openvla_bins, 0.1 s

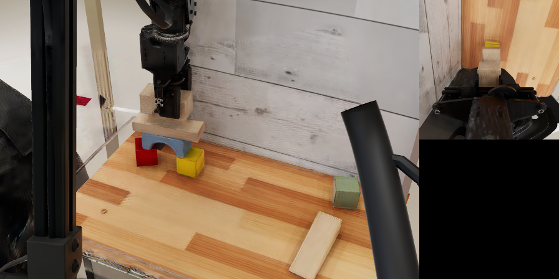R -45 -48 695, -1 79 61, -30 58 -76, 29. Camera 487, 0 -80 -61

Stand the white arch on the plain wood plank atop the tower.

128 128 129 130 127 125 0
